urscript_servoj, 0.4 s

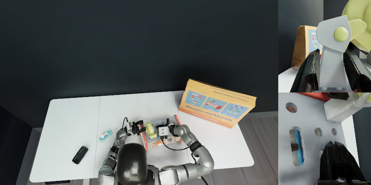R joints -28 -78 25 -12 24 -8 42, 294 -131 168, 40 70 -60, 83 0 56, 2. L joints -37 13 -26 26 -41 -21 -55, 304 -62 200, 19 -88 43, -98 -21 0, 34. Camera -96 -23 1140, 56 -1 -83, -5 -100 -2
servoj([-0.4821, -1.3668, 0.4289, -0.2092, 0.4272, -0.1367, 0.7417]) # right
rq_move(247) # right
servoj([-0.6459, 0.2353, -0.4483, 0.4496, -0.7081, -0.3718, -0.9523]) # left
rq_move(146) # left

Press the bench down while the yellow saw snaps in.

servoj([-0.4912, -1.3638, 0.4408, -0.2070, 0.4234, -0.1289, 0.7511]) # right
rq_move(246) # right
servoj([-0.6294, 0.2398, -0.4683, 0.4956, -0.6913, -0.3629, -0.9476]) # left
rq_move(254) # left
